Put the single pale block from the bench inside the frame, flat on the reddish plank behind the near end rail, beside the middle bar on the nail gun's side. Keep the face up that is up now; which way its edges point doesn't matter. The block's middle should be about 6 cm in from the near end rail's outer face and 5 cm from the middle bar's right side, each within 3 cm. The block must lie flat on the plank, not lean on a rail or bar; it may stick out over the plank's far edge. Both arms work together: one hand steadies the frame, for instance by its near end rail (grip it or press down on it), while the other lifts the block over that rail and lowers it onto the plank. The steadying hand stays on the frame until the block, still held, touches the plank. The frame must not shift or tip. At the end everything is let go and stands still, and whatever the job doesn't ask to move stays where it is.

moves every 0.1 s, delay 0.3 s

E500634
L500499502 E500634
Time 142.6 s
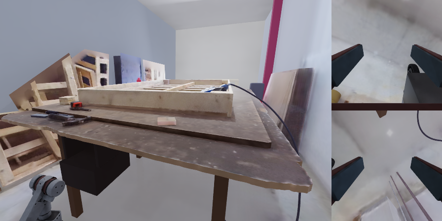C514 R604667337503596529579480558078e634651260 L398665356497600499600503497079e391644295 E500519

L500499502 E500591
E500527
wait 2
R504500498
R509500496
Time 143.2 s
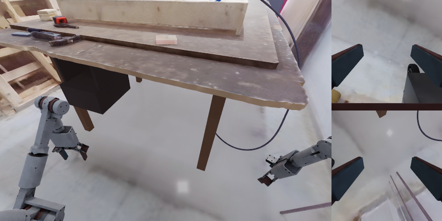C541 R603661334503596529578480559078e634644257 L396659351497600499600503498079e391638290 E500540

R519500491
R526500488
R525500488
R522500489
R515500493
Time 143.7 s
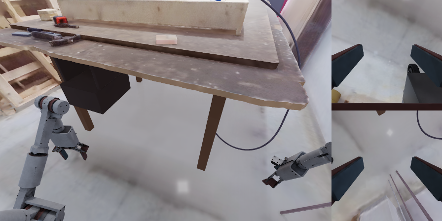C541 R610661331502596529578480559078e637643252 L396659351497600499600503498079e391638290 E500540

R509500496
R504500498e508496496
Re506496498
hold
hold
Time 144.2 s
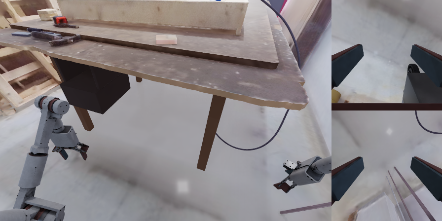C541 R617660328502596529578480559078e643641246 L396659351497600499600503498079e391638290 E500540

hold
R500493500e500493500 L500493500e500493500
R500486500e500486500 L501486500e500486500
R500482500e501482500 L500482500e500482500
R500482500e501482500 L500482500e500482500
R500482500e500482500 L500482500e500482500
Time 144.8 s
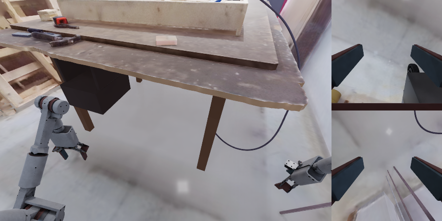C541 R617660328503596529578480559078e644641246 L396659351497600499600503498079e391638290 E500540

R500482500e500482500 L500482500e500482500
R500482500e500482500 L500482500e500482500
R500482500e500482500 L500482500e500482500
R500482500e500482500 L500482500e500482500
R500482500e500482500 L500482500e500482500
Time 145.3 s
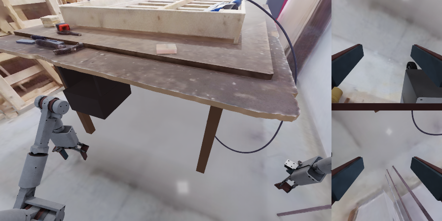C541 R617660327503596529578480559078e644641246 L396659351497600499600503499079e391638290 E500540

R500482500e500482500 L500482500e500482500
R500482500e500482500 L500482500e500482500
R500482500e500482500 L500482500e500482500
R500482500e500482500 L500482500e500482500
R500482500e500482500 L500482500e500482500
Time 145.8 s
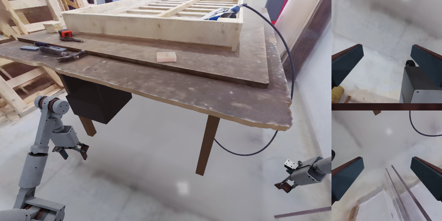C541 R617660327503596529578480559078e644641246 L396659351497600499600503499079e391638290 E500540

R500482500e500482500 L500482500e500482500
R500482500e500482500 L500482500e500482500
R500482500e500482500 L500482500e500482500
R500482500e500482500 L500482500e500482500
R500482500e500482500 L500482500e500482500
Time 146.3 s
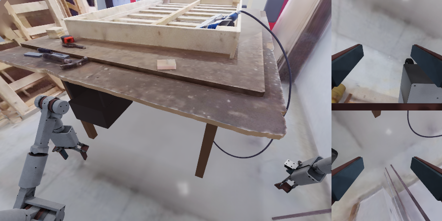C541 R617660327503596529578480559078e644641246 L396659351497600499600503499079e391638290 E500540

R500482500e500482500 L500482500e500482500
R500482500e500482500 L500482500e500482500
R500482500e500482500 L500482500e500482500
R500482500e500482500 L500482500e500482500
R500482500e500482500 L500482500e500482500
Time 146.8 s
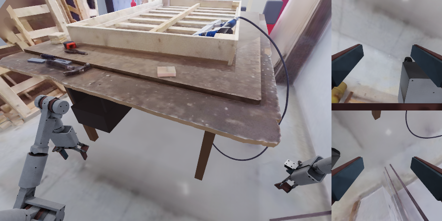C541 R617660327503596529578480559078e644641246 L396659351497600499600503499079e391638290 E500540

R500482500e500482500 L500482500e500482500
R500482500e500482500 L500482500e500482500
R500482500e500482500 L500482500e500482500
R500482500e500482500 L500482500e500482500
R500483500e500482500 L500483500e500482500
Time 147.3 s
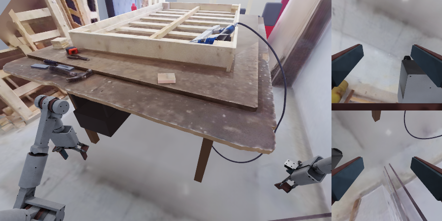C541 R617660327503596529578480559078e644641245 L396659351497600499600503499079e391638290 E500540

R500483500e500482500 L500483500e500482500
R500482500e500482500 L500482500e500482500
R500482500e500482500 L500482500e500482500
R500482500e500482500 L500482500e500482500
R500482500e500482500 L500482500e500482500
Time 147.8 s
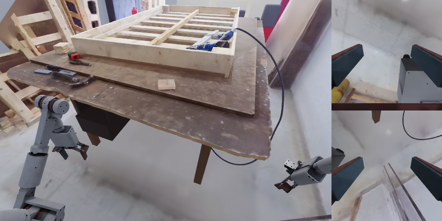C541 R617660327503596529578480559078e644641245 L396659351497600499600503499079e391638290 E500540

R500482500e500482500 L500482500e500482500
R500482500e500482500 L500482500e500482500
R500482500e500482500 L500482500e500482500
R500482500e500482500 L500482500e500482500
R500482500e500482500 L500482500e500482500
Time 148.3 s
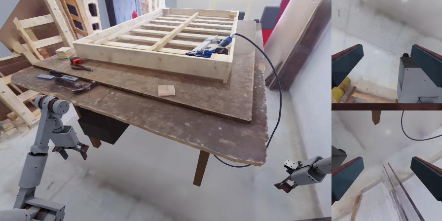C541 R617660327503596529578480559078e644641245 L396659351497600499600503499079e391638290 E500540

R500482500e500482500 L500482500e500482500
R500482500e500482500 L500482500e500482500
R500482500e500482500 L500482500e500482500
R500482500e500482500 L500482500e500482500
R500482500e500482500 L500482500e500482500
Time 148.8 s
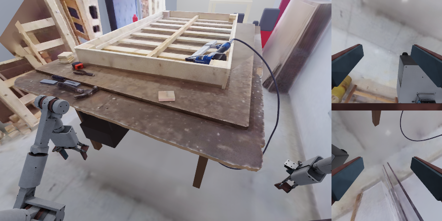C541 R617660327503596529578480559078e644641245 L396659351497600499600503499079e391638290 E500540

R500482500e500482500 L500482500e500482500
R500482500e500482500 L500482500e500483500
R500482500e500482500 L500482500e500483500
R500482500e500482500 L500482500e500482500
R500482500e500482500 L500482500e500482500
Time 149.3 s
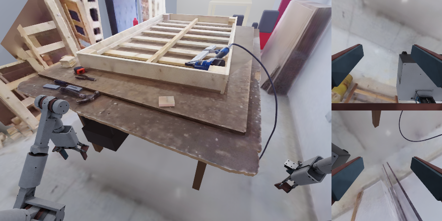C541 R617660327503596529578480559078e644641245 L396659351497600499600503499079e391638290 E500540

R500482500e500482500 L500482500e500482500
R500482500e500483500 L500482500e500483500
R500483500e500482500 L500483500e500483500
R500483501e498480496 L500483501e501481498
R500482499e498479496 L500481500e501479497
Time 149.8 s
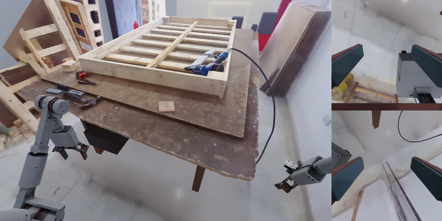C541 R617660327502596529578480559078e644640245 L396658351497600500600503498079e391637290 E500540

R500482499e499481498 L500482500e500481499
R500482500e500482500 L500482500e500482499
R500488500e500488500 L500488499e500488500
R500495500e500495500 L500495500e500495500
Re500499500 Le500499500
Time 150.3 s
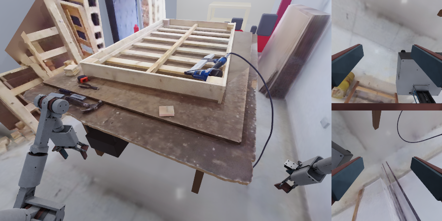C541 R617660327503596529578480559078e644642246 L396658351497600500600503498079e391639290 E500540

Re500499500 Le500499499
Re500499499 Le500499499
Re499499500 Le500499499
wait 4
R500493500e500493500 L500493500e500493500
R500486500e500486500 L500486500e500486500
R501482501e498480497 L500482500e500480498
R500481500e498479496 L500481499e500479497
R499482500e499480498 L500482500e500481499
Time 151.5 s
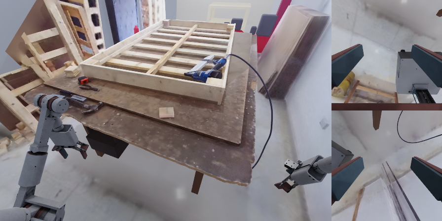C541 R617659327502596529578480559078e644640246 L396657351497600500600503499079e391637291 E500540

R500482500e500482500 L500483500e500482500
R500482500e500482500 L500483500e500482500
R500483501e498480497 L500483500e501480498
R500482499e498479496 L500481499e501479497
R500482499e499481498 L500482500e500481499
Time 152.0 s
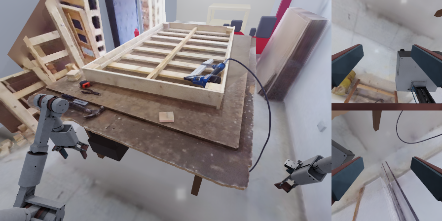C541 R617659327502596529578480559078e644640246 L396657351497600500600503499079e391637290 E500540

R500482500e499482500 L500482500e500482500
R500482500e500482500 L500482500e500482500
R500482500e500482500 L500482500e500482500
R500482500e500482500 L500482500e500482500
R500482500e500482500 L500482500e500482500
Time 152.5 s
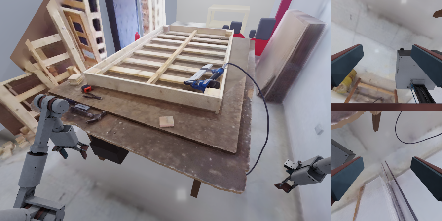C541 R617660327503596529578480559078e644641246 L396658351497600500600503499079e391638290 E500540

R500482500e500482500 L500482500e500482500
R499482500e500482500 L500482500e500482500
R500482500e500482500 L500482500e500482500
R500482500e500482500 L499482500e500482500
R500482500e500482500 L500482500e500482500
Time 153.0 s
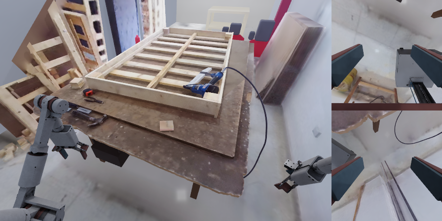C541 R617660327503596529578480559078e644641246 L396658351497600500600503499079e391638290 E500540

R500483500e500483500 L500483500e500483500
R500490500e500490500 L500490500e500490500
R501497501e498495497 L500497500e500495498
Re497496495 Le500496496
Re497496495 Le501496496
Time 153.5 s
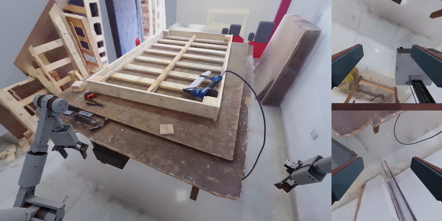C541 R617659328502595530578480559078e644640246 L396657352497600500600503498079e391637291 E500540

Re497496495 Le501496496
Re497496495
Re498496495
Re498496495
Re497496495
B505501498
B510502495
B515503493
B518504492
B519505490
B519506490
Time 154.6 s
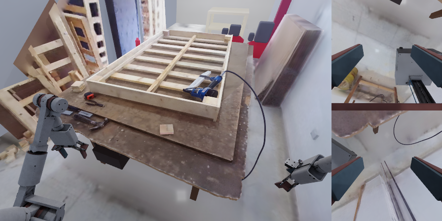C541 R617659328502595530578480559078e644640247 L396657351497600500600503499079e391637291 E500540

B519506490
B519506490
B519506490
B519506490
B519505489
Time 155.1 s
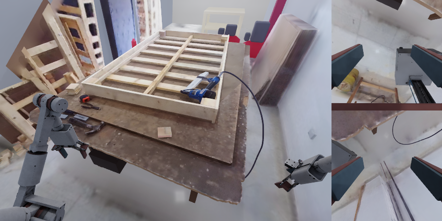C541 R617659328502595530578480559078e645640247 L396657351497600500600503499079e391637291 E500540

B519505489
B519505489
B519506490
B519506490
B519506490
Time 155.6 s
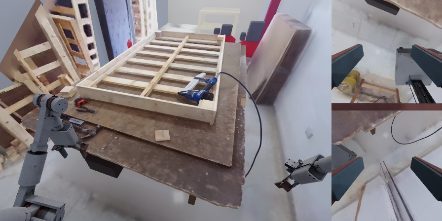C541 R617659328502595530578480559078e644640247 L396657351497600500600503499079e391637291 E500540

B519506490
B519505490
B519505490
B519505490
B519506490
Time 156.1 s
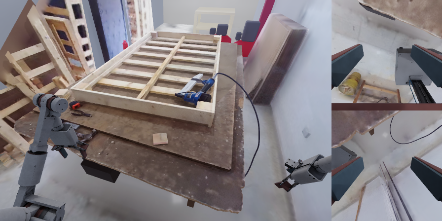C541 R617659328502595530578480559078e645640247 L396657351497600500600503499079e391637291 E500540

B519506489
B519506489
B519506490
B518506490
B518506490
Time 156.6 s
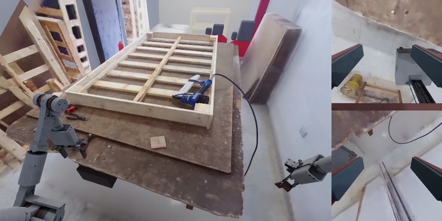C541 R617659328502595530578480559078e645640247 L396657351497600500600503499079e391637291 E500540

B518506490
B519505490
B519505490
B519505490
B519506490
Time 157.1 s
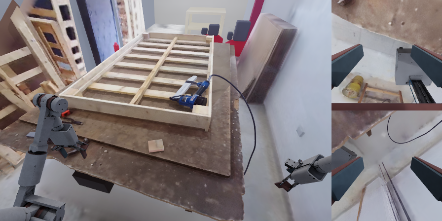C541 R617659328502595530578480559078e645640247 L396657351497600500600503499079e391637291 E500540

B519506489
B519506489
B519506489
B519506490
B519506490
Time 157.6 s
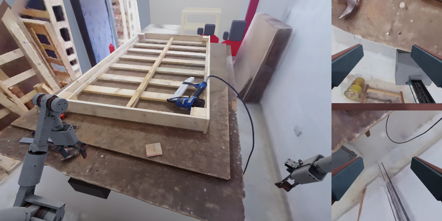C541 R617659328502595530578480559078e645640247 L396657351497600500600503499079e391637291 E500540

B519505490
B519505490
B518505490
B518506490
B518506490
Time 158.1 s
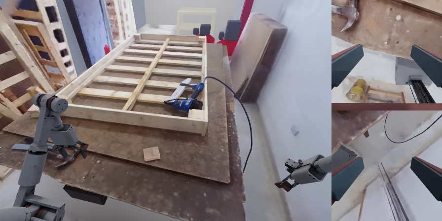C541 R617659328502595530578480559078e644640247 L396657351497600500600503499079e391637291 E500540

B519506490
B519506489
B519506489
B519506490
B519506490
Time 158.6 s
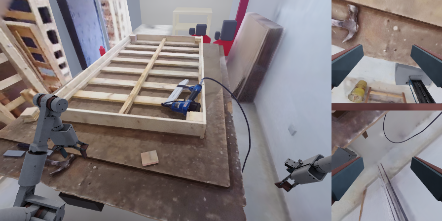C541 R617659328502595530578480559078e645640247 L396657351497600500600503499079e391637291 E500540

B519505490
B519505490
B518505490
B518505489
B518505489
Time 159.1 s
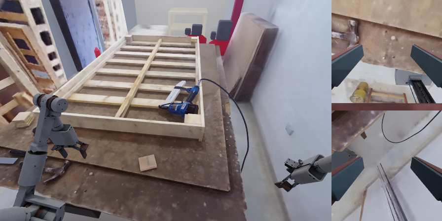C541 R617659328502595530578480559078e645640247 L396657351497600500600503499079e391637291 E500540

B519506489
B519506490
B519506490
B519505490
B519505490
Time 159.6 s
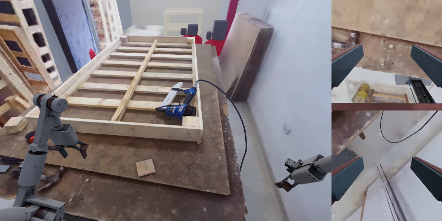C541 R617659328502595530578480559078e644640247 L396657351497600500600503499079e391637291 E500540

B519505490
B519505490
B519505490
B519505490
B519505490
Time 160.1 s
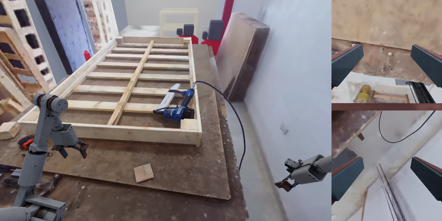C541 R617659328502595530578480559078e645640247 L396657351497600500600503499079e391637291 E500540

B519504490
B519504489
B519504489
B519504489
B519503490
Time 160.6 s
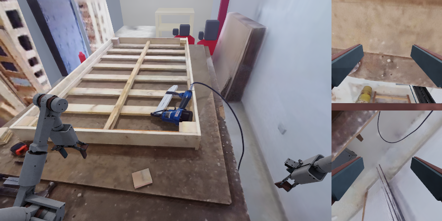C541 R617659328502595530578480559078e645640247 L396657351497600500600503499079e391637291 E500540

B519503490
B519503490
B519503490
B519503489
B520503490
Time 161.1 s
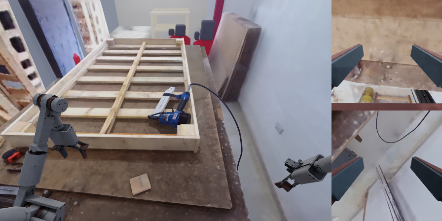C541 R617659328502595530578480559078e645640247 L396657351497600500600503499079e391637291 E500540

B515502492
B510501495
B505500498
hold
hold
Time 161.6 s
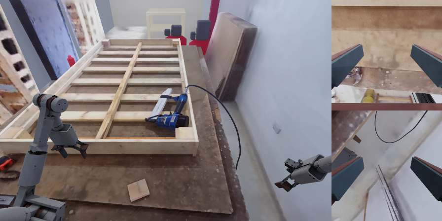C541 R617659328502595530578480559078e645640247 L396657351497600500600503499079e391637290 E500540

hold
R494498502500499501464 L504500499500502500500
R489496505500497501464 L507501498500503500500
R479492511500495502473 L514502495500506500500
R470490515500493504492 L521502492500509500500
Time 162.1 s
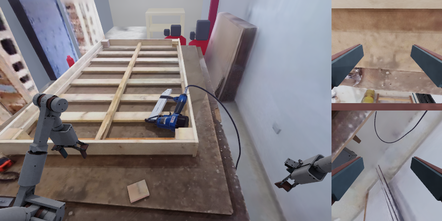C541 R617659328502596530578480559070e643640249 L397657351497600500600503498079e391637291 E500540

R458486520501490506500 L530503489500512500500
R451483523501488506500 L535504488500515500500
R448481525501487506500 L537505487499516499500
R447481526501487507500 L536504487499515499500e519506494
R447482526500488507500 L537504487500515500500e520506494
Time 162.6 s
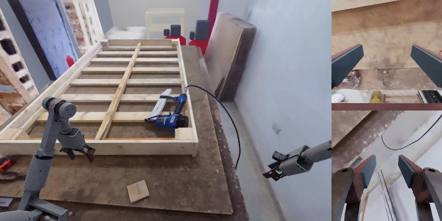C541 R599653336490595529570485570041e636641263 L409658347497600501598503479079e395639289 E500540

R447482525500488506500 L538505486500515500500
R447482524501487506500 L537505486500516499500
R447482524501487507500 L536504487500516499500
R446485524500488507500 L536504487500515500500
R446488523500488507500 L537504487500515500500
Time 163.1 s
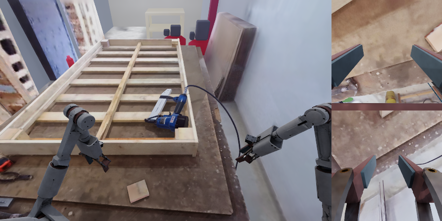C541 R572644348473593525552493585041e621638283 L428661340498600500588502453079e403642286 E500540

R445493521500487506500 L537504487499516500500
R444496521500487506500 L537504487499516500500
R444498520500487507500 L537504487500515499500
R444500520500488507500 L537504486500515499500
R444502519500488506500 L536506486500515500500
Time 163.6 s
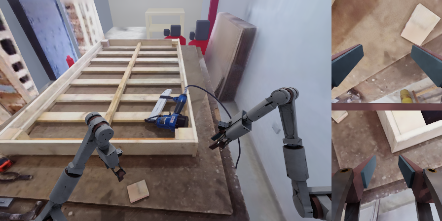C541 R543640361457589517532498595041e605633296 L448663333499600500571501430079e410643285 E500540

R444503519500487506500 L535508487500515500500
R451505516500489506500 L526514490500514500500
R458507512500491505500 L518519493500512500500
R468510507500493503500 L508520496499509500500
R475511504500494503500 L502518498499507500500
